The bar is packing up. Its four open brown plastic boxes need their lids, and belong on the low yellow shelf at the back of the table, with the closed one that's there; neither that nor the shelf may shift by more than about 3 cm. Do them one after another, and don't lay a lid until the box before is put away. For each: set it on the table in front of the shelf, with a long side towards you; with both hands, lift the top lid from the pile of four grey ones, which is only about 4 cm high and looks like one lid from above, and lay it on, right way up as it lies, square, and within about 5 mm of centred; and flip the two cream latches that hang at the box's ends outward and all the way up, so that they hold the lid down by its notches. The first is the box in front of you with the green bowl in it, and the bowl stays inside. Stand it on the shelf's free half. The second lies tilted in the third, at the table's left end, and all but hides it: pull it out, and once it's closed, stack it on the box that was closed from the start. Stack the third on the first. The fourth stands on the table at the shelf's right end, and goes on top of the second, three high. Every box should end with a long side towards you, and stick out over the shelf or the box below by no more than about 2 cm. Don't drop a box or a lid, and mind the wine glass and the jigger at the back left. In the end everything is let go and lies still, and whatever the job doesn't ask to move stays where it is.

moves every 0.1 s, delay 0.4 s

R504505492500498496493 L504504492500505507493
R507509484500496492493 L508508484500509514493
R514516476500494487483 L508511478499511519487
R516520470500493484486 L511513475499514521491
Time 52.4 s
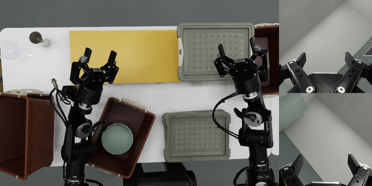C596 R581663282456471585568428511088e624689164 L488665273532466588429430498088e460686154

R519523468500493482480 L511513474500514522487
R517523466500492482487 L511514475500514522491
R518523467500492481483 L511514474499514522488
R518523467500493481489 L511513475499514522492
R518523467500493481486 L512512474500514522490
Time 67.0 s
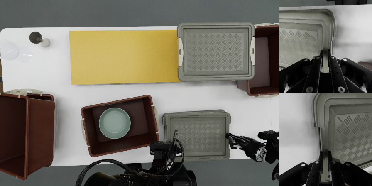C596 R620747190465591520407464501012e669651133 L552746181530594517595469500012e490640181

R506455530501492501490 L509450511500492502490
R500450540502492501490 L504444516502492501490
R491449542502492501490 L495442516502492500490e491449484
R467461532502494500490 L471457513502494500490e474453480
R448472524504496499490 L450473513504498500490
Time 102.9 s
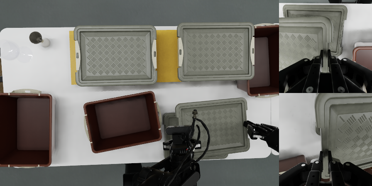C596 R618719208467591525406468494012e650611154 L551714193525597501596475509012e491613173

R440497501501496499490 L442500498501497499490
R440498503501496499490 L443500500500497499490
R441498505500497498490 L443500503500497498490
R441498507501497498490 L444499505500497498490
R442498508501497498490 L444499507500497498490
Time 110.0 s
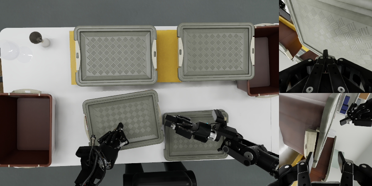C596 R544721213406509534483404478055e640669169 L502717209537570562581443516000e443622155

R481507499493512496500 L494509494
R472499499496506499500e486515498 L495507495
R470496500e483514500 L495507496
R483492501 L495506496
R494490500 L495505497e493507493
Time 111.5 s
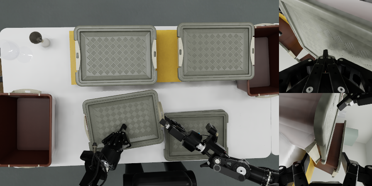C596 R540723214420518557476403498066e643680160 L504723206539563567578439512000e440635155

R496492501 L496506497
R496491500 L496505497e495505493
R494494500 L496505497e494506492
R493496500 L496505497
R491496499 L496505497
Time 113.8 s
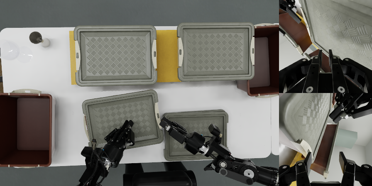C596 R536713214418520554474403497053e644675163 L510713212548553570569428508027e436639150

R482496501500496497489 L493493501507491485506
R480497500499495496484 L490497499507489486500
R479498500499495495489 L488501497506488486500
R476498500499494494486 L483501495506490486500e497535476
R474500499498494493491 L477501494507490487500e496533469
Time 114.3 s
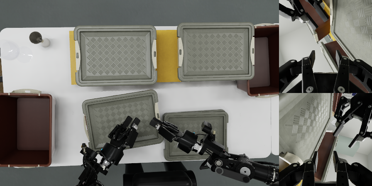C596 R527712213415526546468405496028e638673169 L512705216552526581544410500053e434649146

R473500499499494493492 L466500493506494492500
R474501498499495492500 L462499492505499496500
R476504498499496491494 L455496494504504503500
R476505497499495492500 L452498494501506507500
R477507497499495492500 L455496496501507509500
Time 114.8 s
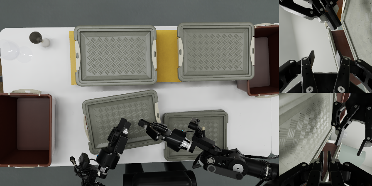C596 R516713212415537537459409495008e630670175 L504703214543504590524403493054e433661137

R478508497499496491500 L461497495500507509500
R478507497499497491500 L461500494500506509500
R478506497499497491500 L461502493500505508500
R480508496499497492500 L458517487497499507505
R481508496499497493500 L457528482496495507505
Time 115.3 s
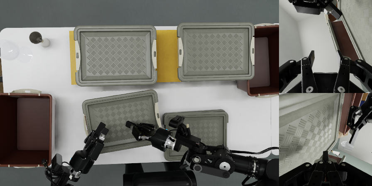C596 R504717210419552528444417494000e615666180 L483701210555504583530406485054e429658115

R493510497499498495500 L472542477494489503506
R503509498 L482549477493482500500
R509510500 L498553475493484499506
R508508500 L504551478494485499500e528529474
R507507500 L518526496496491499500e524525483
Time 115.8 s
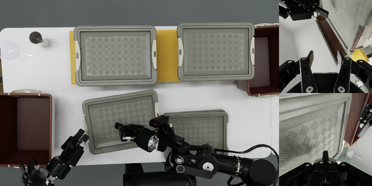C596 R495721207425563522434425492000e604663182 L465711202552515584542410491059e434665099

R507508499 L529500514499496499500
R505506500 L521485514
R504505500 L507485505
R504505500 L494489501
R504505500 L492489501
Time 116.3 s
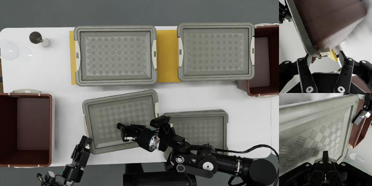C596 R497724207426563523434425491000e604664182 L469730195534524591541409508065e443675089

R504505500 L491489501
R504505500 L491488501
R504505500 L493486501
R504505500 L494485501e501496494
R504505500 L498484502e502497494
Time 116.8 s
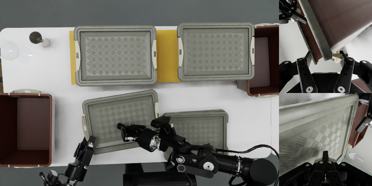C596 R498724207425562523435425491000e605665182 L471726197534524591541409508066e443674089

R503505500 L500485502
R503505500 L502487501
R503505500 L504488501
R503505500 L508490502
R503505500 L511493503
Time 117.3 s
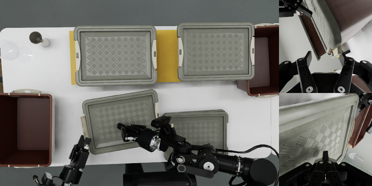C596 R498724207425562523435425491000e605665182 L468720197534523591541409507066e443671087

R503505500 L507496502
R503505500 L505497501
R503505500 L504497501
R503505500 L504497501
R503505500 L504497501
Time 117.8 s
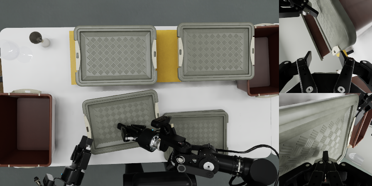C596 R498724207425562523435425491000e605664182 L470717197533523591542409508066e442670086

R503505500 L504497501
R503505500 L504497501
R503505500 L504497501
R494490504500501499514 L500496499
R484475508500501500505 L495495498
R512476510505505504506 L491500501500502500494
R547486508508509507500 L488506504499502502494
R566492508508511507511 L493507508499502502488
R564487510508512508508 L498508509498503502491
R565484510509513508514 L499508510498504502489
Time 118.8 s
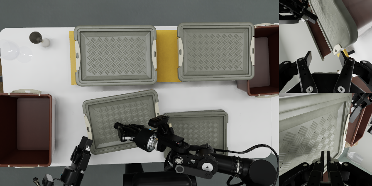C596 R497717209425560527436424491005e608663181 L469717197536523591541409507064e442669087

R568486510509515509511 L498508510499504502493e500509510
R560507502509518509518 L500507509499503502494e501510508
R552529496509521509513 L501505509499502501500
R528544489504517508514e505560457 L502505508499502501500
R511547492502514505509e493568448 L503506508499502502500
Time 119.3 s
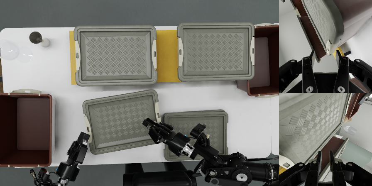C596 R529710214426541553446416490024e633667174 L467722200540528587544411508047e440671091

R492534500499509503505 L503506508499503502500
R478520507497503501500 L503505507499503501500
R482501509500500501460 L501502505500501500460
R494498505501500501460e495507495 L501500503501500500460
R500499502500501501471e500505493 L501499501500500500470
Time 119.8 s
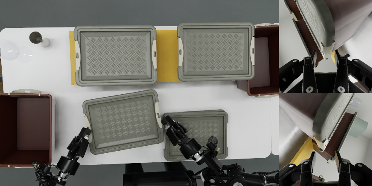C596 R542726214440527575453412494044e639685158 L468726204543531585547412508045e440674095

R501500501500501501474 L500500500500500501474
R501500501500501500474 L500500500500500501474
R500500501500500500474 L500500500500500500474
hold
hold
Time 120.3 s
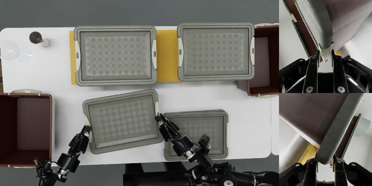C596 R537727216439526575454411494027e634690156 L469726205544531584547412508027e440675097

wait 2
R505487497 L504488495
R509474493501499500490 L509475490501499500490
R513455493507499501490 L513457491507499501490
R515446495511500501490e522493487 L516447493511500501490
R515440493514500501490e520497482 L516442494514501501490
R516439490515501502490 L516441493515501501490
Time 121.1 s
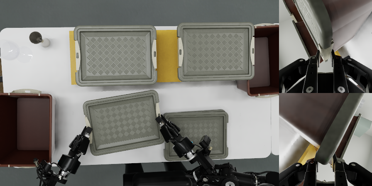C596 R538724214439527575454411495027e636689156 L470724203543532584547412509027e440673095

R520439497514501502490 L520441501514502501490
R523439504512501502490e521487487 L524441509512502501490
R529446519509502502490e523485485 L530448523508502501490
R535456528504503502490 L534456534504503501490
R535464534502503500490 L535463540502504500490
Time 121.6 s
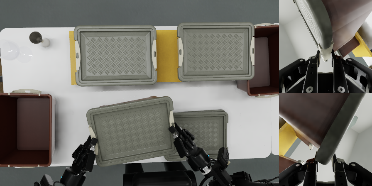C596 R546697211439510579455414476027e646683152 L478697200543514589549414490027e439665088

R533469538501502499490e516478495 L534469543501503500490
R532476540499502499490e511484496 L533475544498503500490
R531479539498503500490 L532477544497503499490
R532480540497503500490 L533478545497503499490
R534480542496502500490 L536479547496503499490
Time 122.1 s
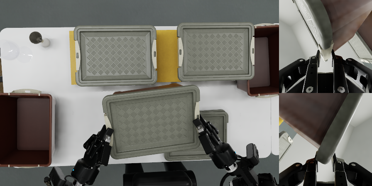C596 R563675226442505581455414474027e657672149 L494676218546510588550415484027e436671106

R538482543497503499490 L540480547496503499490
R541483542497503499490 L543482546496503499490
R544487540496503500490 L546487544495504499490e529482560
R546489539497503500490 L548489543496504499490e531476555
R548494535498503500490 L550493539497503500490
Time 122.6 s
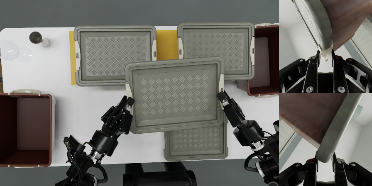C596 R577670244445514582455412484027e660664150 L508670239549519585549414491027e441676137

R551498532498503501490 L553498536497503499490
R553501530497503501490 L555500533497503499490
R553501529497503500490 L555500531497502499490e548476531
R549504528498503500490 L552504530497502500490e547474526
R546508527499503501490 L548507529498502500490
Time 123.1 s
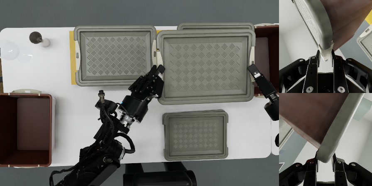C596 R600668264448521583453412494027e660659153 L531668261553527581549413497027e458670164

R526520517 L528519518
R506528508 L508529507
R498524502 L500523501
R499513500 L501513499e499499500
R500503500 L503503500e499495502
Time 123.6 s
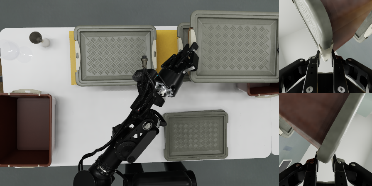C596 R625674278452525584453412500027e656658160 L556674278556531577548412500027e481662178

R499503500 L502503500
R499502500 L501503499
R498501500 L501503499
R498501500 L501502499
L501502499
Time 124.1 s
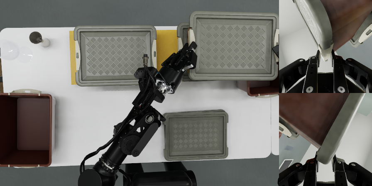C596 R625681278452525584454411500027e654660161 L556680278556530577548412500027e483663178

L501503499
L501503499
L501502499
L501502499
R499500499500500500523 L501502499499501500523
R500499498500500500523 L501502499500500501523
R508496489500500498519 L492496489499501501518
R518493482501500496500 L484488479499502501500
R526492472502499496500 L468488475498503505500
R526491464503498497500 L462492471496504508500e453485490
R517502453503494501494 L451500474494505513500e454475489
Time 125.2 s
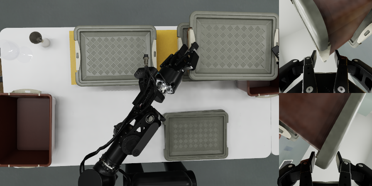C596 R625680276451525584454411500048e656660158 L556681276557532576549413500048e479662177

R505513444503490505494 L445509475492506518500
R503520442502489506491 L442508476492506519500
R505517444502490505494 L445506475492506519500
R505516456501493503494 L445508475492505518500e474465485
R504516467500495501500 L446510475492505517500e476458483
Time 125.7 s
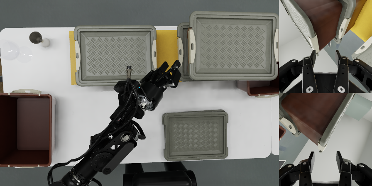C596 R631678256442518580456411488044e665656144 L535682261555551566565424505048e460655172

R501516473500496499500e499522479 L443512475492504517500
R500517475499497498500 L445512475493503516500
R495532477498498492495 L446515475492503516500
R490541480498498487495e498511484 L447516475492503516500
R485546498497499481500e496514495 L447516475493503514500
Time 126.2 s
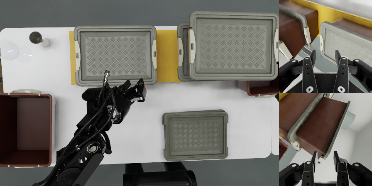C596 R632684235431512571462410478036e668657132 L507689246540577549587450508048e447640164

R484545515497502478500 L448518473492503513500
R483539505495501478500 L449519472491502513500e493488487
R486536489492499479500 L450519472491503513500
R493534470487497479500 L450519472492503512500
R498528459485496481500 L450520471491503511500
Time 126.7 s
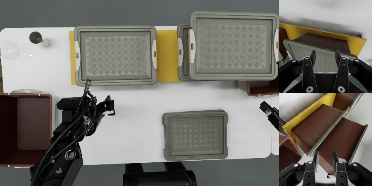C596 R627706231437535569438423483031e668663126 L479699231519592533597477508048e441630156

R502523450483495483500 L454520471491503509500
R504520445481495484500 L458518474492502508500e504480497
R507516444481495486500 L455516473492502510500
R507513444481494487500 L452517473491503511500
R508510455484495490500 L462515477492502508500
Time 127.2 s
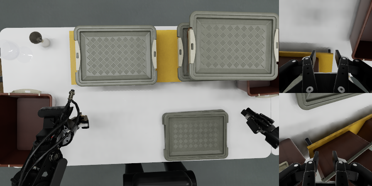C596 R623721218451566557417444493031e669658125 L456709217502598517600498503048e438628151

R506507465489496493500 L470511483494501506500
R505504482495498496500 L485505492498501503500
R503501494 L496501498
L500499502
L500499502
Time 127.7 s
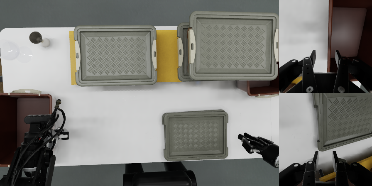C596 R626729191464589527407462500031e671643123 L434720202486599501599514497048e440622151

L500498502
L500498502
hold
hold
hold
L500510501
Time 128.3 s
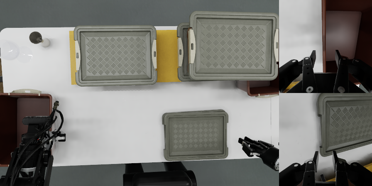C596 R627729189465590525407464500031e670640123 L433720201485599501599515497048e440623151

L499520501
L498526498
L498525498
L500515498499500500460e507502510
L501505499499500500460e506497507
L499500501500500500466
L500500500500500500485
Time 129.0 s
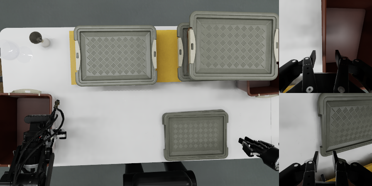C596 R627729189465590525407464500031e670640123 L432728202485599502599515497048e441625153

hold
hold
hold
L503484498500502500497
L507467496500505500497
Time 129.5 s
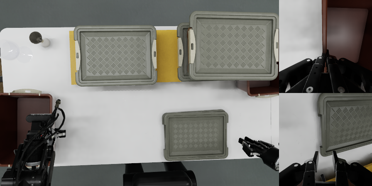C596 R627729189465590525407464500031e670640123 L432730202485599501599515498005e442625155

L527479489500514500497
L547499479499521500497e504482494
L556505472498525498497e507483498
L551501474499526499496
L549500475499526500496
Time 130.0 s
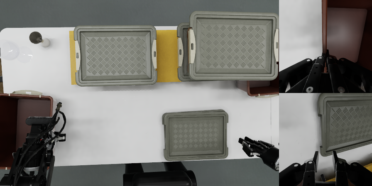C596 R627729189465590525407464500031e670640123 L436722199484599502598516488005e441621152

L548501475499526500496
L547501478500526499496
L545502478500526498496
L545502485500527499496e522493519
L547501490500527499496e529493525
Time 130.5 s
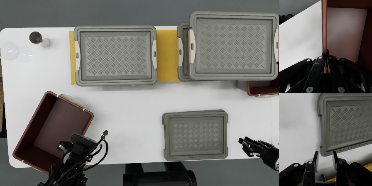C596 R627729189465590525407464500031e670640123 L460724186487599505585514449005e444615151

L548498501501526499496
L549497509501526499496
L550493518503526499496
L550490522503524499497
L532506517502516500496
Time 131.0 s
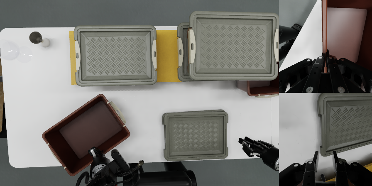C596 R627729189465590525407464500031e670640123 L486725179493599510549512414005e455613161

L512525509502507500497e520516517
L501521499
L499507499
hold
hold
